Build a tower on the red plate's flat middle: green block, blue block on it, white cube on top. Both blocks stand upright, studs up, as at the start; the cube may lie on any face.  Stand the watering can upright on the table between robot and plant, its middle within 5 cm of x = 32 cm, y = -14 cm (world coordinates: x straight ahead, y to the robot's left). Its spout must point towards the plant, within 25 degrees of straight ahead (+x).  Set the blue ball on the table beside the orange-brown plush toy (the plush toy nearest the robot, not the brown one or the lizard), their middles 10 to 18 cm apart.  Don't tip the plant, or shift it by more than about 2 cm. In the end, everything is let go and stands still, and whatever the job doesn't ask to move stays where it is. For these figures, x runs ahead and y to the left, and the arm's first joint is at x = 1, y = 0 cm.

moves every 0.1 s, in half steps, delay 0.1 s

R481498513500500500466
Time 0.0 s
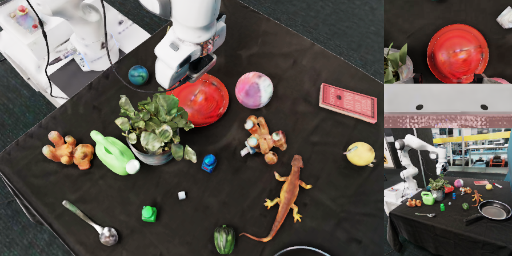C563 R500641362494600505433500426080e415557436

R462494527500500500466
R417488547499500498480
R377476565
R335466557496500485500
R307462544493498473500
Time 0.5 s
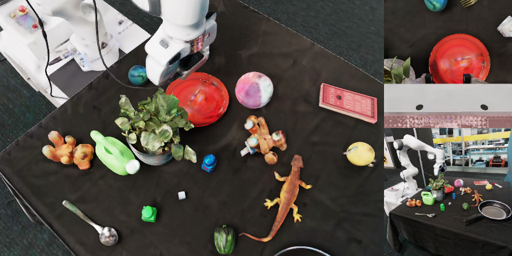C563 R491642366494600506432500427047e409557441

R298466505491498459500
R306476472490498449500
R327490437489498443500
R350502414490498441500
R379514392493498442500
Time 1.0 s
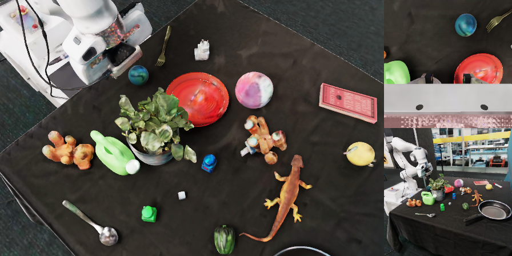C563 R456637360517599502433513427047e386561458

R399524374494498446500
R426538367494498454500
R452548360496498462500
R482554372497498474500
R502558385498496484500
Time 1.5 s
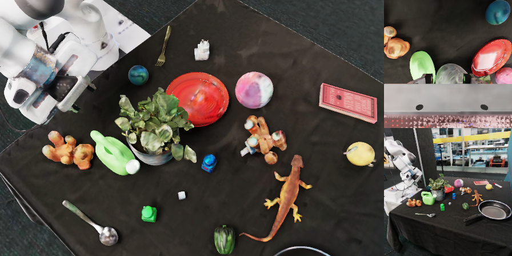C563 R435643340549587499440532426047e381562450

R515550409496496495500
R520540428
R516522452
R510508468
R507498479
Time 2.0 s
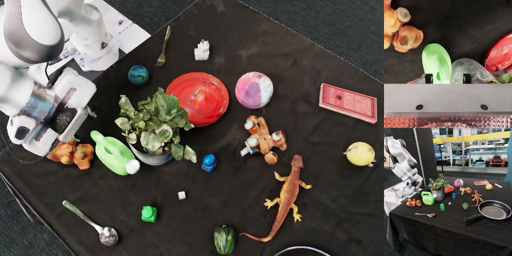C563 R436652328552585500442535426047e391558434

R504492484495500495500
R505490488495500495500
R505492488496500495500
R506494492
R505496495
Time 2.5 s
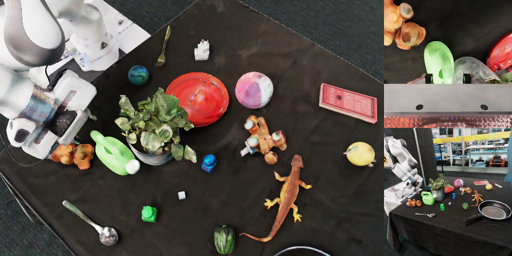C563 R436652326552585499443534426047e392558433

R503498497
hold
hold
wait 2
R506516500
R515532502
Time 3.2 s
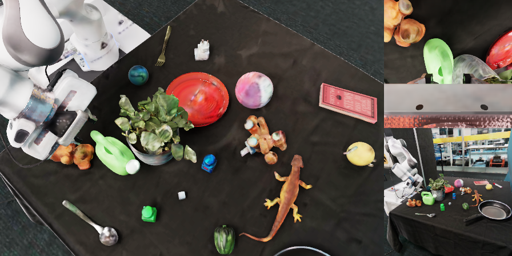C563 R437651325553584498443534425047e393558432

R521548502
R526560503
R522558504
R516552504
R509538504
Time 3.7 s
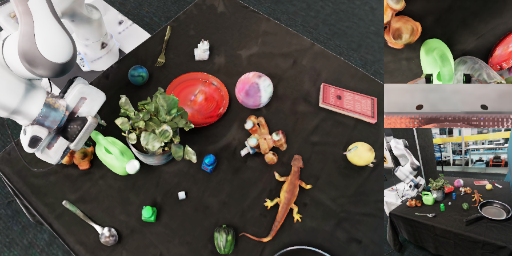C563 R441658325554584498443535425047e398558428

R505528505
R501516504
R499508504
R499504504
R499504504
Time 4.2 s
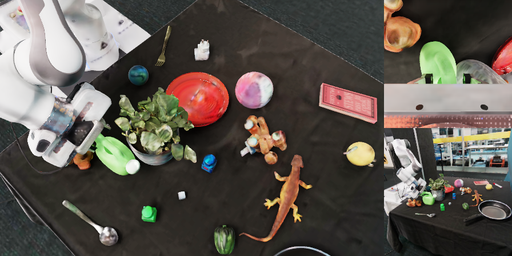C563 R443662325553585499443534425047e402558426

R499504504
R500504506
R500504506499500498460
R500504506499500498460
R502502506499500498469
R500502506500500500480
R500502506500500500481
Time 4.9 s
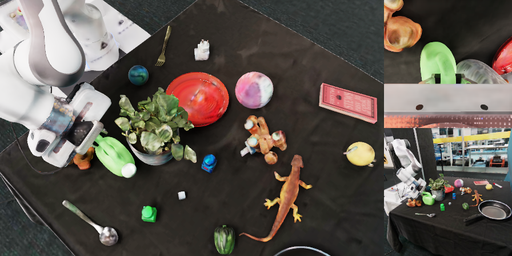C563 R442662325553585498443534425020e402558426

R500502506500500500481
R500502506
R500502506
R500502506
R500502506
R500502506
R500502506
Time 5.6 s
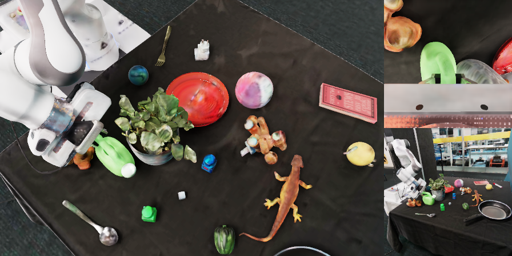C563 R442662325553585497443534425020e401558426

R500502506
R499502504
R501502504
R501502504
R501502504
R501502504
R501502504
R497492503
R494484502
R486466502
R478448502
R460416507
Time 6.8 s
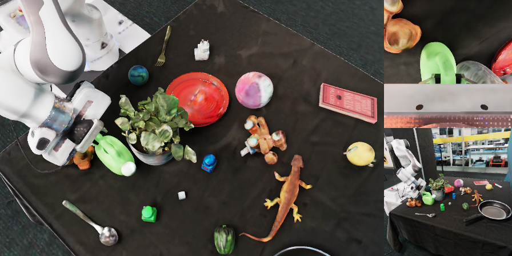C563 R442662326552585498444533424020e399558428

R446384508
R427372528498504494490
R413372546496504493490
R406398573494502493490
R405424594493500496490
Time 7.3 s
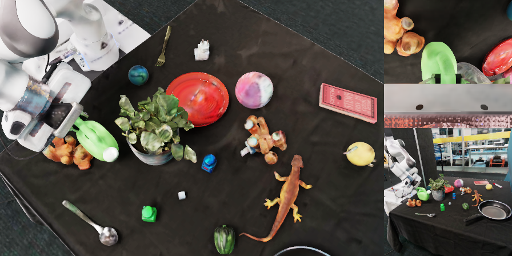C563 R431649332551586501444534424019e386560440

R434450615491498498483
R462464628490498503483
R509478626488498503483
R544486623489498505490
R561508602489498505490
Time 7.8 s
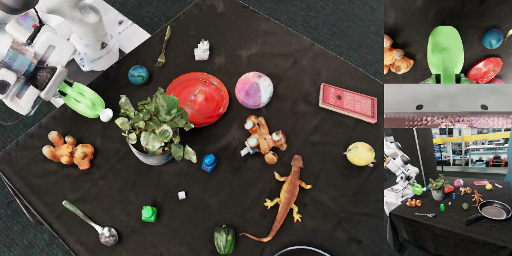C563 R424645354552585501449532420018e374567464

R564526582489500505490
R546540548491504505490
R529548521493506504490
R510536499495508504490
R502524485497508503490
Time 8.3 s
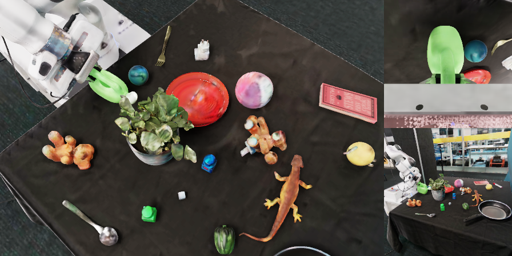C563 R435655370551586500452528417018e371574476

R496510478497506503490
R494510477
R494510479
R492510479
R492510479
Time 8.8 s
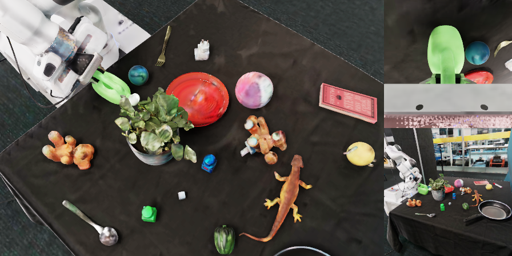C563 R436657370551586498451527417018e371574476

R493510481
R493510481
R493510481
R493510481
R493510481
R493508481
R493508481
R493508481
R493508481
R493508481
R495496474499504504490
R500482469495506505490
R508476454485506512490
R515470440475508521490
R518474435471510524490
R518480435475510523490
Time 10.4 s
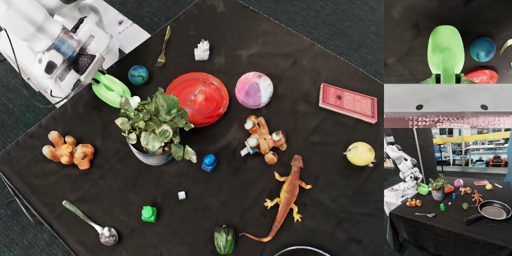C563 R438655367548587490450518415018e371573475

R511486447484508517490
R503488458493508512490
R499488465498508507490
R497484468499508504490
R498482469499508504490
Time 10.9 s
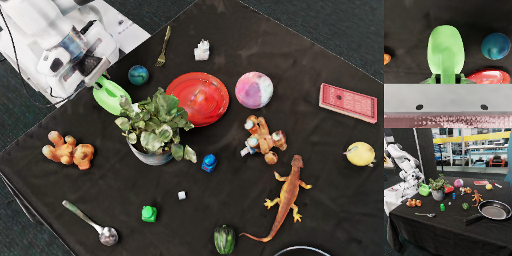C563 R440656363542589482448507415018e375570473

R498482469499506504490
R497484472499506504490
R498488478
R498494486
R500500494
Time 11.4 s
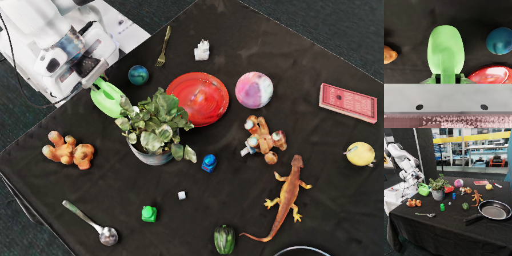C563 R440653360540589480445506416018e376569472

hold
R501500504
R499498504
R499498504
R499498504
R499498504
R499498504
R499498504
R499498504
R499506504
R499512504
R499518504
R499522504
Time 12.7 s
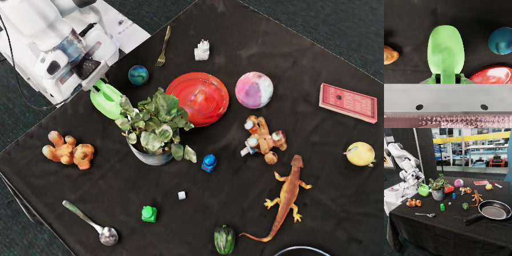C563 R440654359539590480445505417018e377568470

R495522505500498500490
R491522506501498504490
R484522509504498507490
R476522511505498511490
R469522515508500514490
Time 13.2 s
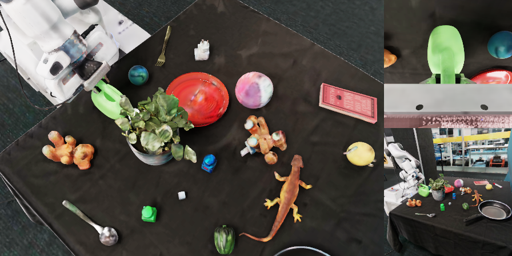C563 R439656361538591481446505416018e377568470

R461524517511500516490
R456528522513500519490
R453534527514500521490
R454538529514500521490
R456540530516500521490
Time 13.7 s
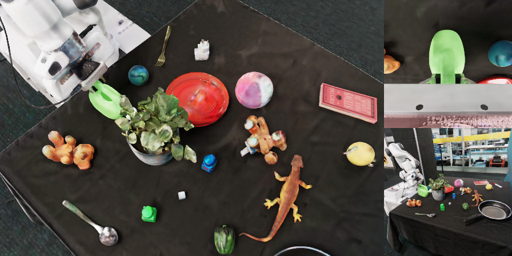C563 R436657362532593483446503416018e379568472

R460540529515500519490
R463542531515500519490
R470540527514500515490
R474538526512500513490
R480536524511500511490
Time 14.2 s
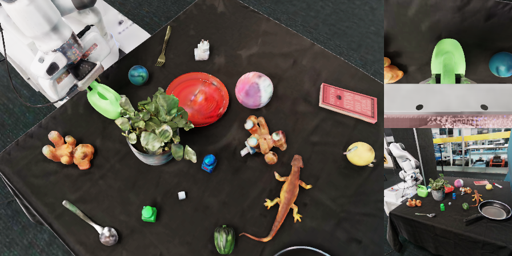C563 R432659363525596486446502416018e381568474

R482536524511500509490
R483534521511500509490
R483534521511500509490
R483534521511500509490
R483534521510500508490
R483534521510500508490
R485534521510500508490
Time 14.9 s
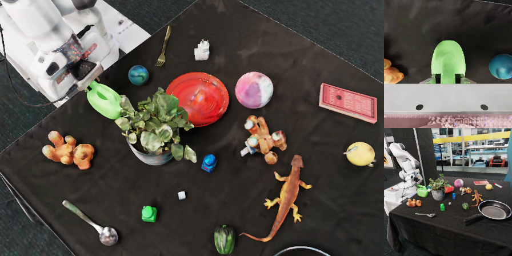C563 R431659364524596487445502416018e382568474

R487532520510500508490
R489532520508500508490
R488532518508500506490
R490532517508500506490
R490530517508498506490
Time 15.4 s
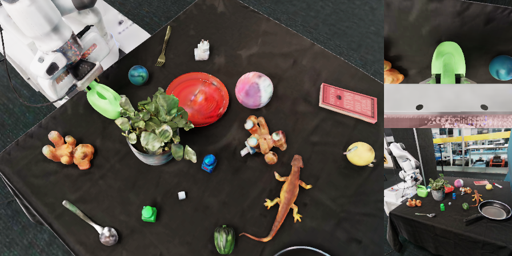C563 R431659364523596487445502416018e382568474

R490530517508498506490
R490530517508498506490
R490530517508498506490
R490530517508500506490
R490530517508500506490
R490530517508500506490
R490530517510500506490
R488526518510500506509
R486522518508500506500
R484522519510498508500
R486520516508496506500
R489518513505496505500
R491518511503498503500
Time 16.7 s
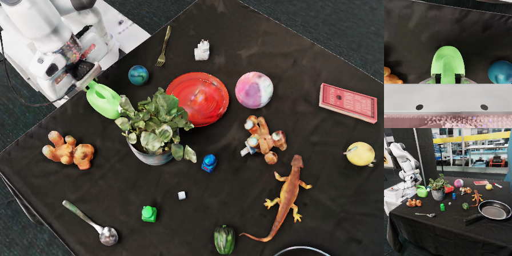C563 R429661366521597490445503416019e383568475

R494516508
R495512505
R497510503
R497508503
R496506501
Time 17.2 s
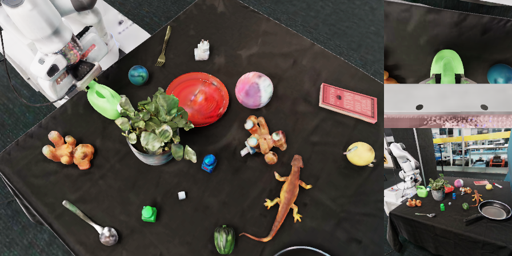C563 R428662367520598491445504416019e383568475

R496506501
R498506501
R498504501
hold
hold
hold
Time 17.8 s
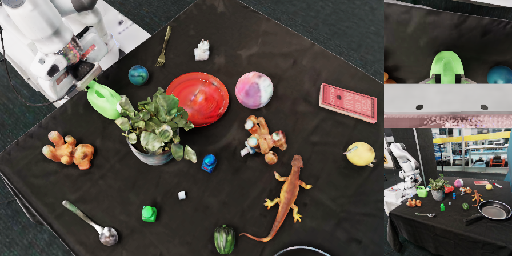C563 R428663367519598491446503416019e384568475

hold
hold
hold
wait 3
R501500498502500499537
R501500498502500499537
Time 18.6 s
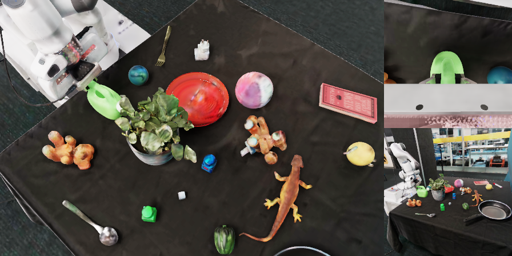C563 R428663367519598491446503416025e384567475

R501496496500500500524
R503494495499500498505
R503490495
R503490497
R501492498
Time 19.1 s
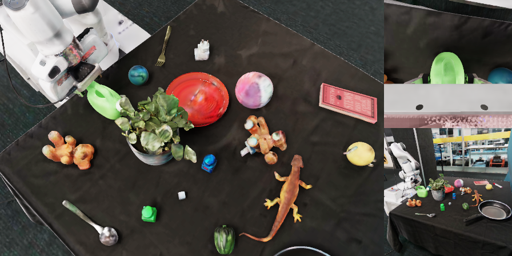C563 R427664367519598492446503416055e384567475

R502466499
R502442499
R504408493
R508382485502502499500
R518376445505514503500
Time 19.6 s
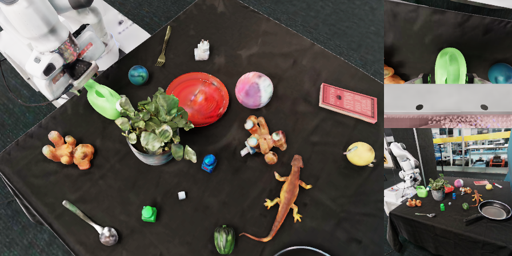C563 R427657365518598492447503415055e385567475

R528380405508526508500
R539402363515540517500
R548430332525548522500
R557464304534556526500
R561488289539562529500
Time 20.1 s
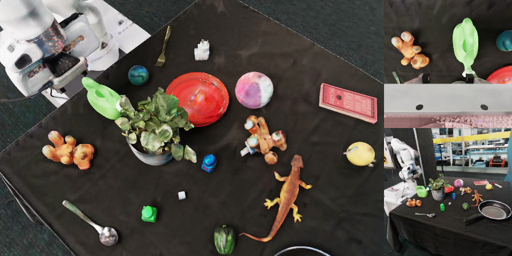C563 R431635347512599490433501426055e391562464

R565510281543566528500
R566520283543570528500
R577538295544570525500
R586550305543570521500
R602578333540568518500
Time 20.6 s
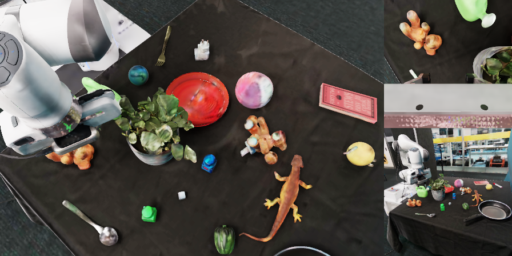C563 R443636312498599513409503459055e416561420

R610598354540564516500
R610614385535558513500
R609618406532552512500
R590602426523540508500
R573582439516530506500
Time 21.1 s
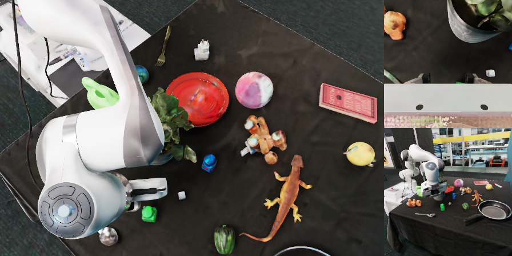C563 R465657290500593536400502493055e433584386

R547554452510522506500
R532534464505516505500
R514510475503512503500
R502496485503510503500
R495488491502510501500
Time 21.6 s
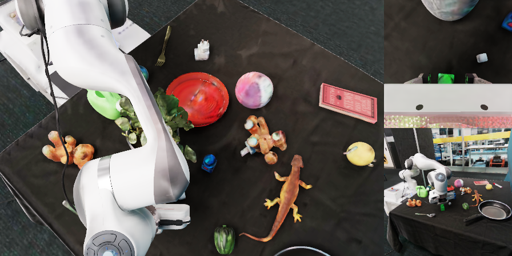C563 R475670284501592540400501500055e438602375

R492486494502510501500
R491488496502510501500
R491492498503510503500
R493494498503508503500
R496498499
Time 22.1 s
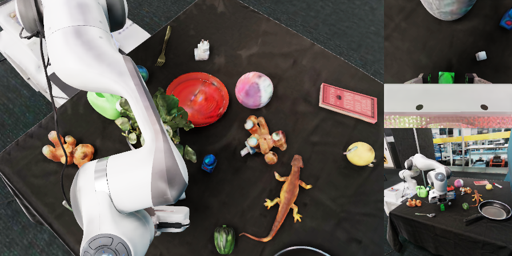C563 R475668283502591541400501503055e438603374

hold
hold
hold
hold
hold
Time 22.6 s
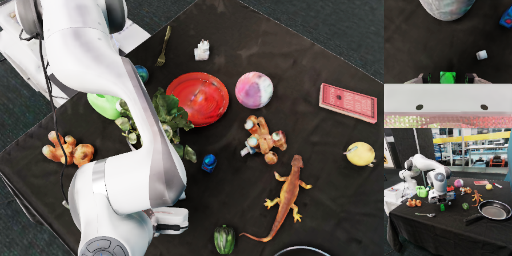C563 R474668283502591541400500505055e437604373

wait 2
R500518500
R500536500
R500556500
R502572499
R502568499
R500558500
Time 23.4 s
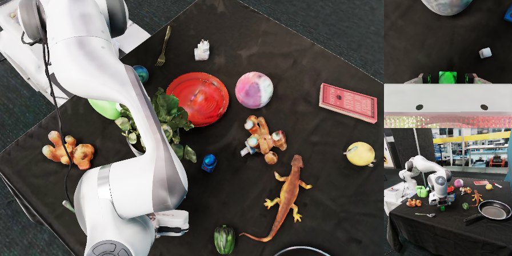C563 R474675283501591542400499505055e438606372

R501540502
R501526502
R501514502
R501508502
R501506502
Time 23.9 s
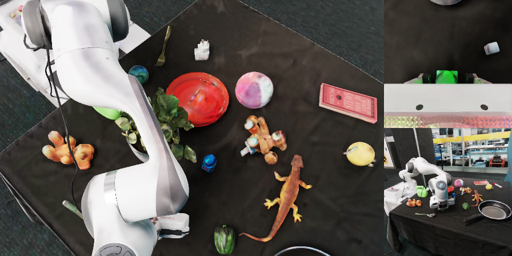C563 R475681283501590543400499505055e438609372

R501506502
R499504502
R499500504
R497496505
R497492505
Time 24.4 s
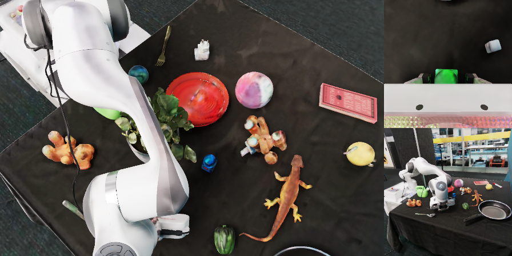C563 R475683282502591541400499505055e438608372

R497492505
R499494502
hold
hold
R499504498
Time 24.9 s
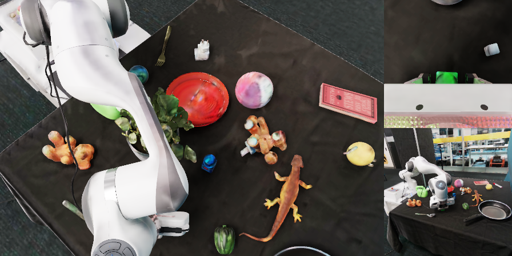C563 R475682283502591541400500504055e438607372

R499504498
R499502496
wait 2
R499502496498500501460
R499502496498500501460
R499502498500498500460
R500502500500498500471
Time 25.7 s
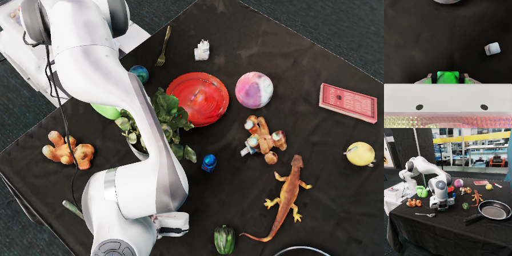C563 R474682283502591541400500504030e438606373

R500502500500500500471
R500502500500500500471
R500476500
R498452499
R498400515500494500490
R497354534502490501490
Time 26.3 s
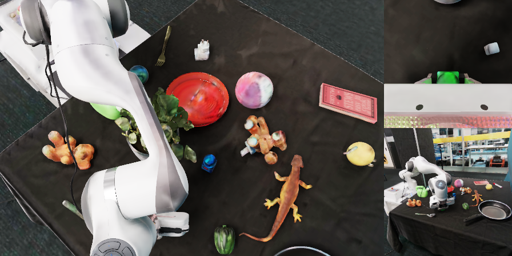C563 R475680283502591540400500504030e438605373

R494316555502480501490
R491298567501472504490
R487298574499464504490
R484306579500458506490
R486318585500454506490
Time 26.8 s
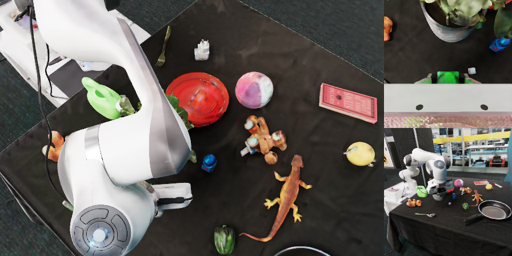C563 R476647291498591540401503489030e437592380

R491324589500452508490
R507338602500448508490
R523346614500446506490
R546378632498444507490
R563404647498444507490
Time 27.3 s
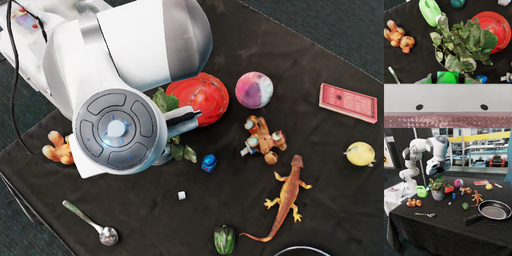C563 R478615308486592538409503459030e437579392

R575452660498442509490
R581488669498442509490
R577526670498442509490
R572550665496442507490
R551582656495442505490
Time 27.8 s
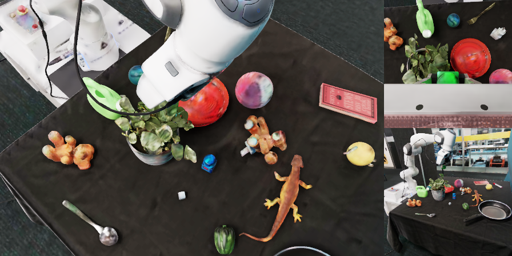C563 R498608337473591531430503429030e437569409

R534604648493444504490
R503634626493446504490
R481652607493448504490
R466666582493452504490
R462674564490454503490
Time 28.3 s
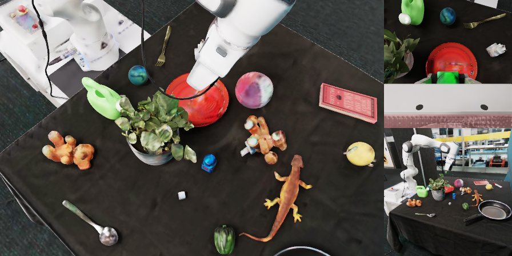C563 R507632361465591521457504410030e434563421

R465672547490458503490
R472670535492462502490
R479642522492472502490
R490620509492480502490
R498590501492486502490
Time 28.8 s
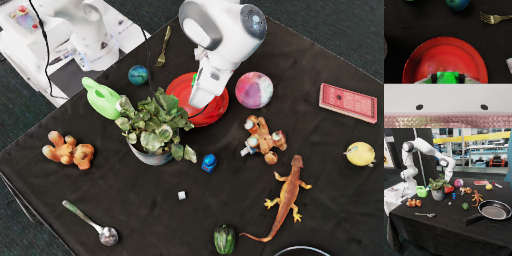C563 R503665370461591513476503403030e435563423

R503568495494490502490
R507546494494492502490
R507532494494492502490
R507520494492494502490
R505514495492494502490
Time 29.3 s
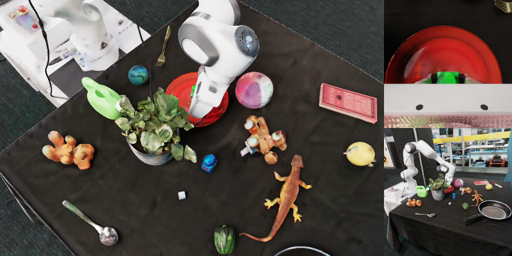C563 R502678370461591512478503402030e439565420

R505508495492494502490
R505504495492494502490
R505500495492494502490
R505498495492494502490
R503498497492496502490
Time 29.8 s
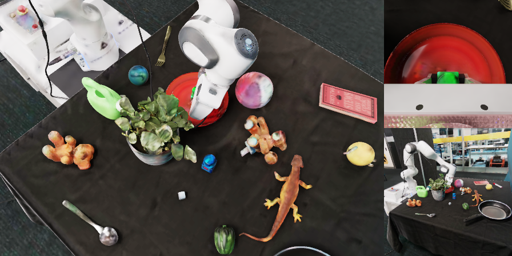C563 R502680370461591511479503402030e439566419

R504498499494496502490
hold
hold
hold
hold
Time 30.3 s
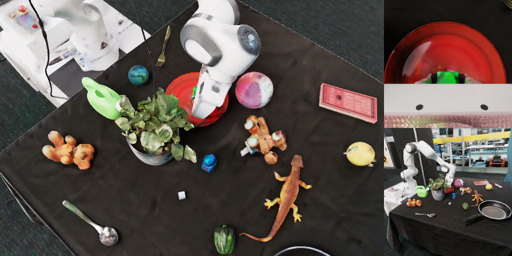C563 R503680370460591507482500402030e440566419

R497500497
hold
hold
hold
hold
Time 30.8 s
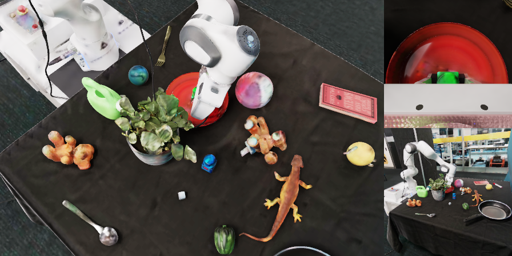C563 R502680369460591507481500402030e439566419

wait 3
R500506500
R500510500
R500510500
R500508500
R501506498501502502529
R501504498500502500529
R501504498500500500523
